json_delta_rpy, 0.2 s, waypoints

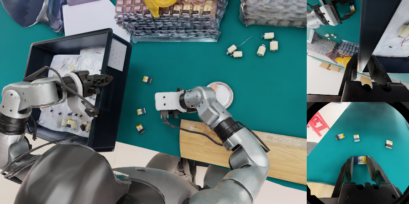R 216 57 23, -12 82 -56, 99 14 0, 30. L 262 156 219, 39 -27 -88, 7 96 -27, 20. Camera 150 -172 703, 11 36 -93, 9 -93 -35

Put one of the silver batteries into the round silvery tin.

{"right": {"position": {"x": 0.4, "y": -16.6, "z": 21.4}, "rotation": {"roll": 0.5, "pitch": 0.3, "yaw": -0.3}, "grip": 0.27}, "left": {"position": {"x": 0.4, "y": 0.6, "z": 0.0}, "rotation": {"roll": 0.2, "pitch": 0.0, "yaw": -0.2}, "grip": 0.00}}
